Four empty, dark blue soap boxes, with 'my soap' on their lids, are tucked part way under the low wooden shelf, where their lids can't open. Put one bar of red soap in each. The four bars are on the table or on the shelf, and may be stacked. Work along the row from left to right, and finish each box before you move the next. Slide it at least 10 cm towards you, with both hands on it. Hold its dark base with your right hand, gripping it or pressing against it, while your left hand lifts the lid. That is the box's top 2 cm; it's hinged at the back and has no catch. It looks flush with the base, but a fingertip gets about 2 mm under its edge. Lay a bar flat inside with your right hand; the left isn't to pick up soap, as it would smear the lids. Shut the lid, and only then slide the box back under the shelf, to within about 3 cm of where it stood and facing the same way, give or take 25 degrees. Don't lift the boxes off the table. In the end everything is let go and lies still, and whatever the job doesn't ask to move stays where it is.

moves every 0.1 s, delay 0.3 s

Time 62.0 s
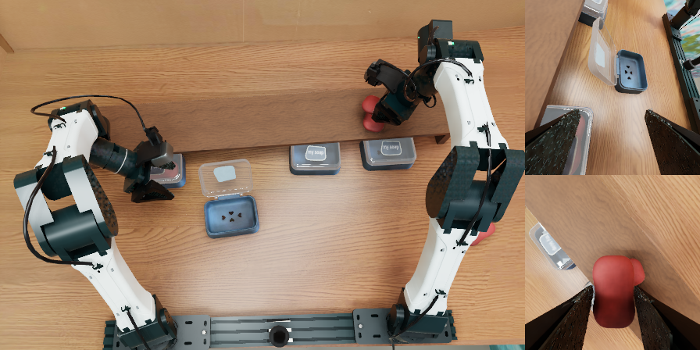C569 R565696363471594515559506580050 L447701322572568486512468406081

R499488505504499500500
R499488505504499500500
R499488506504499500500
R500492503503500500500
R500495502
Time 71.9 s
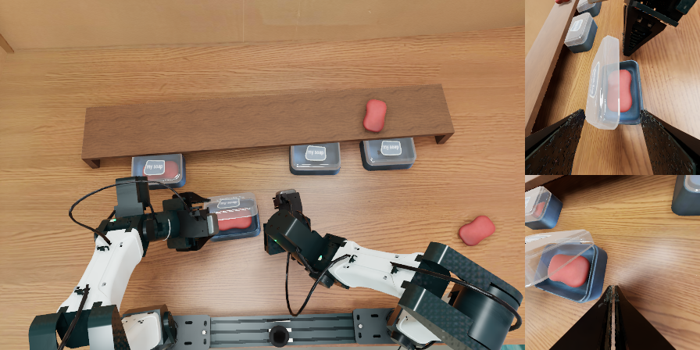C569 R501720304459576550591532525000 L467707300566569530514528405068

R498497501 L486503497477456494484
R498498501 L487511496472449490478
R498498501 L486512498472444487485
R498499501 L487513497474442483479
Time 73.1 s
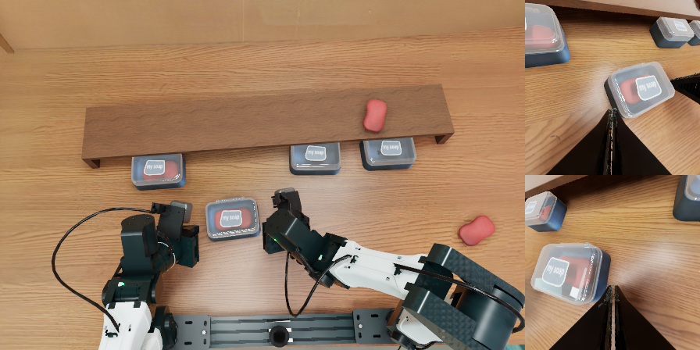C569 R500719304458575550591533526000 L462710297537571559593471478000

L492501504501493502500
L493501503501495502500
L494501503501496502500
L495500502501497502500
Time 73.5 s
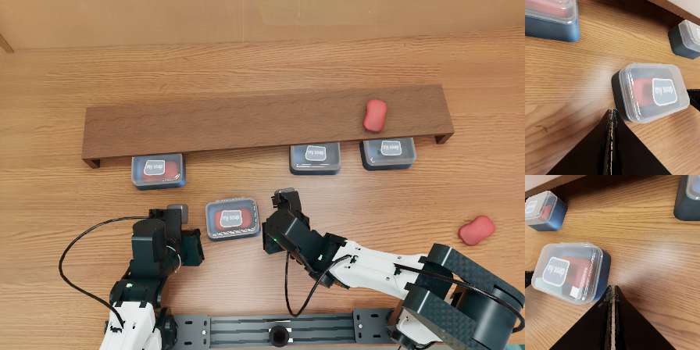C569 R500719304458575550590533527000 L461715297532574559593464494000

L496500501
hold
hold
hold
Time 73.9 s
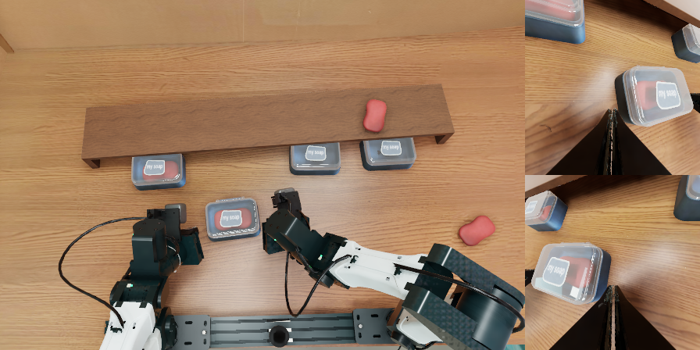C569 R500719304458575550590533527000 L460715297529574560594465497000

hold
R491500496 L511499501500501500500
R481499493 L521499501500502500500
R471497491499496505500 L529496502501506495500
R468495492499495508500 L530496502500507491500
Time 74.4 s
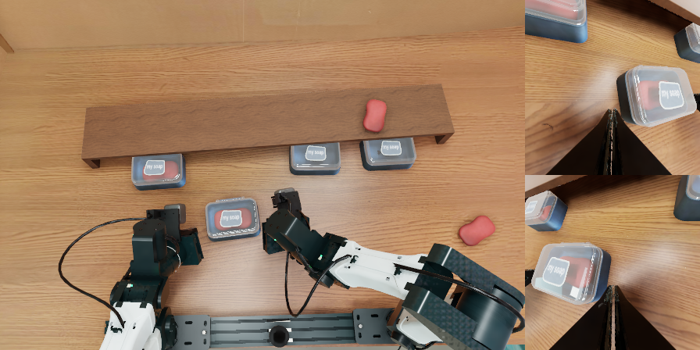C569 R499719304457575550590533527000 L460715297529574560594466497000

R476495494499495508500 L523497501499506492500
R476492492498495508500 L522496497498507491500
R479491498498494508500 L520495504499507492500
R483492506498494507500 L521495512499507493500
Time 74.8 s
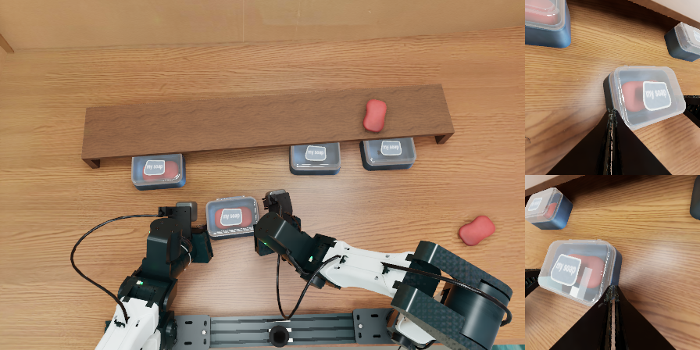C569 R495719303458575551590532528000 L465715299530573562594467494000

R486492520499493507500 L523494524499507493500
R490492531499493506500 L525490536500506494500
R490493537500492506500 L524486546502506494500
R489493539500492505500 L522486548502506494500
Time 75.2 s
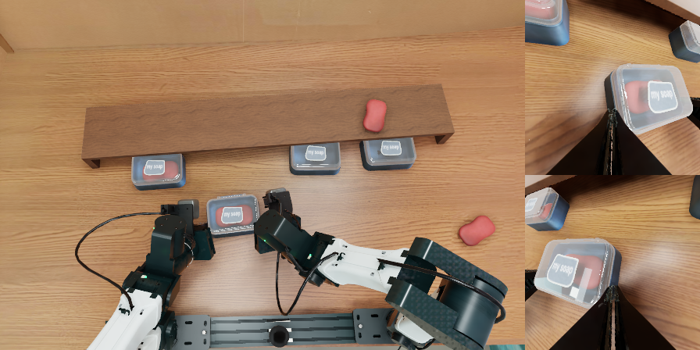C569 R495720305458575550591533527000 L466717301529574560594466496000

R486494539500492505500 L519487549503506494500
R485494540500492505500 L516487550503506494500
R484496538500492504500 L516488550503506494500
R484497537499492504500 L516487550503507494500
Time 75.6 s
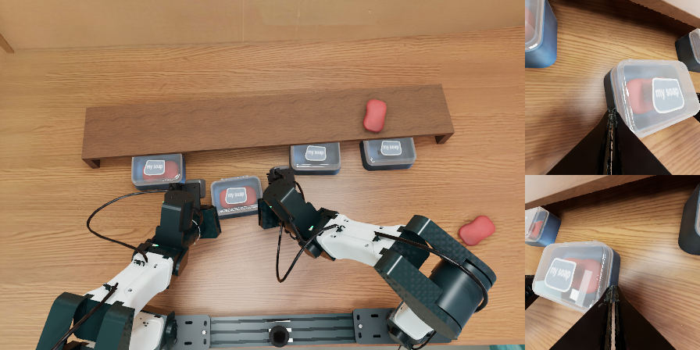C569 R497720319457575550590534526000 L468718313529576558594467497000

R484498529499492504500 L516487544503507493500
R484497523499492504500 L516488537503508493500
R485498509499493504500 L517489523503508493500
R485498500499493505500 L517489514502508494500
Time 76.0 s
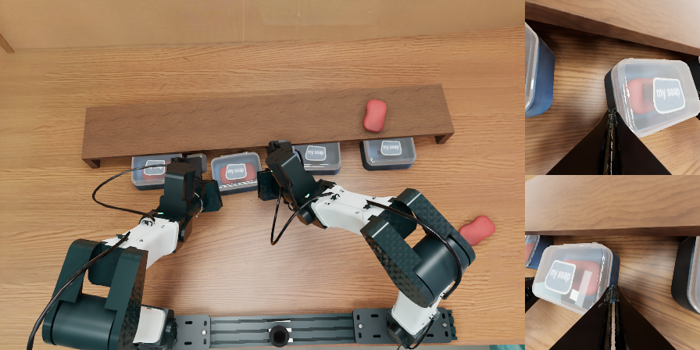C569 R496720335457575550590534527000 L468718328527576559594467499000

R486498494498494505500 L517490508502508494500
R486498494498494505500 L517489508502508494500
R486498494498494505500 L517490508502508494500
R485498494498494505500 L517490508502508494500
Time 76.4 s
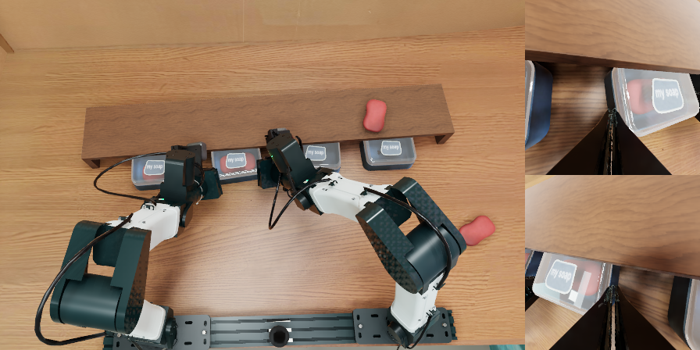C569 R496720340457575550590533528000 L468718333527576560594467499000

R485498493498494504500 L516490506502507494500
R485498492498494504500 L515490504502507494500
R485497492499494504500 L516490503502507494500
R485497492499494504500 L516490503502507494500
R496500495499496502500 L505494501501503496500
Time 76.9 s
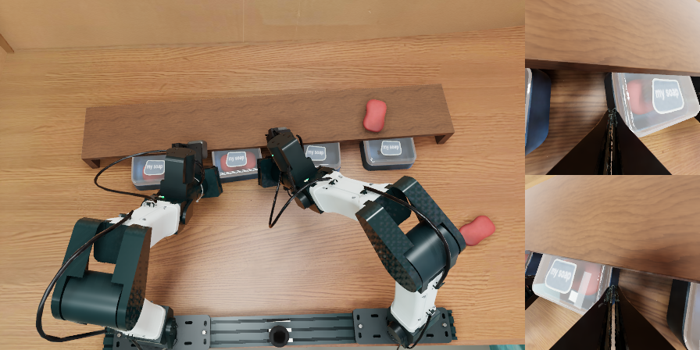C569 R496720341457575550590534528000 L468718334528576559594467498000

R506503499499499499500 L495497499501499499500
R513501500 L489495498
R521499502 L483493497
R522485490 L485480486
R526472479 L487468474
R535460466501503498500 L506459467502500501500
R543457460502504499500 L522460464502501501500
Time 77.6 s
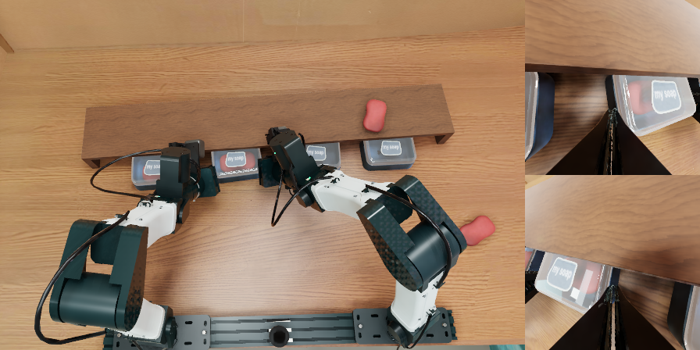C569 R497720341454575547589535530000 L466717334530575559594465497000

R561478467501508498500 L544481475500502501500
R576498480500511497500 L554501488499501502500
R587515487498513496500 L557515499498499503500
R588521486498511495500 L557513508499497503500
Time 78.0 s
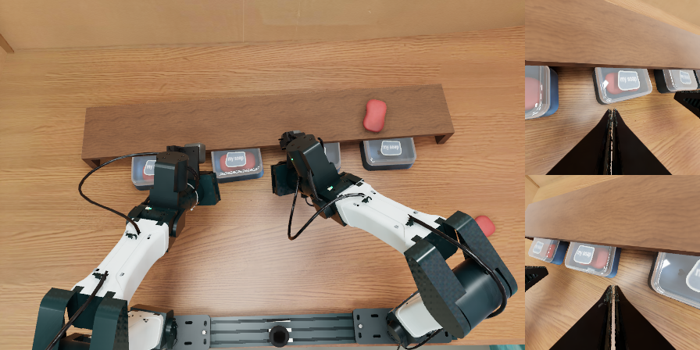C569 R505706330452574548588537531000 L473702325535573559593464490000

R581525491499509496500 L554515517501496502500
R575530496499506496500 L551520524501495502500
R554535503498503497500 L533527527501493503500
R535540507497500497500 L519529528501492503500
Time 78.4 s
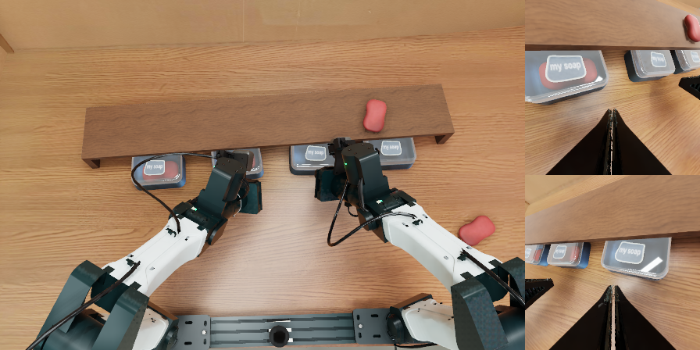C569 R531706329459574554591537519000 L497706322541574553591464480000

R518533499496498497500 L504518520501492502500
R511522493496499497500 L497509512501493502500
R508509494 L495500507502495502500
R509508494499502498500 L495499507502495502500
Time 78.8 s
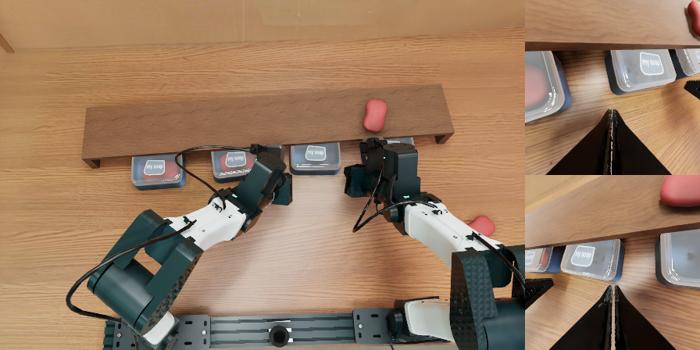C569 R546714333462573556592536515000 L511714329541575552591464480000

R510508494498503498500 L494500506502495502500
R510509494498503498500 L494501506502495502500
R509510493498503498500 L495501504501496502500
R506509493498502498500 L496502503
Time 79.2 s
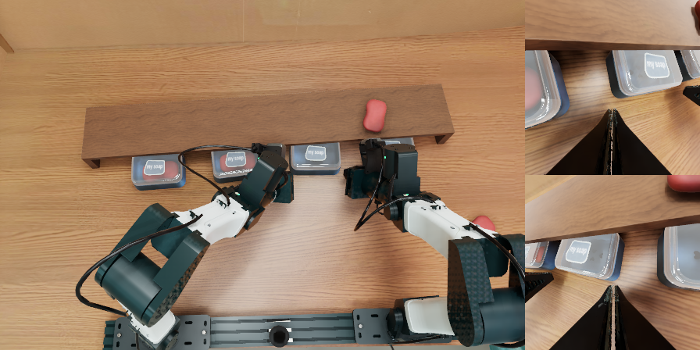C569 R546716333460573555592536518000 L511715330540575553592464481000

R505506496498502498500 L498501501
R504502499
R503502499
R501501499
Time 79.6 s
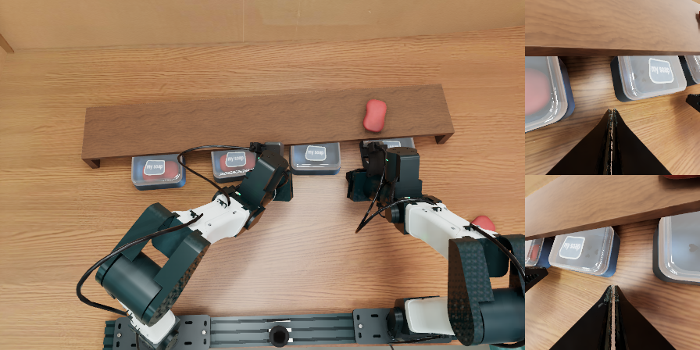C569 R548718332462575555592536516000 L510715331537575556593466484000

hold
hold
hold
hold
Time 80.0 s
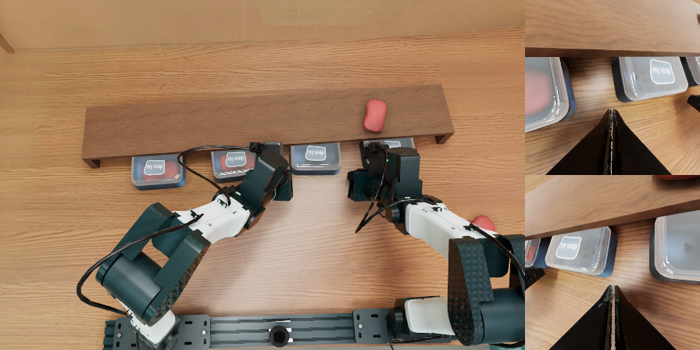C569 R549718332463575555593534515000 L510715331536575556593466485000

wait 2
R499500509 L500500510
R499500518 L501500520
R498499534 L504499532
R498493549503500501500 L503499540
